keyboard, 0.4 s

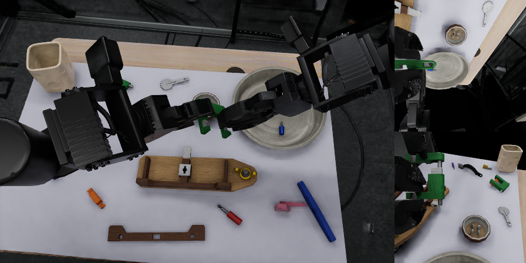R 63 581 279, -73 68 -7, 66 73 19, 12. L 4 532 274, 58 68 44, 73 -68 8, 16. Camera 759, 0 91 41, 100 0 0

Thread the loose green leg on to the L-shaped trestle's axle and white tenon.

R> d1 x12 L> d3 f3 w1 x16
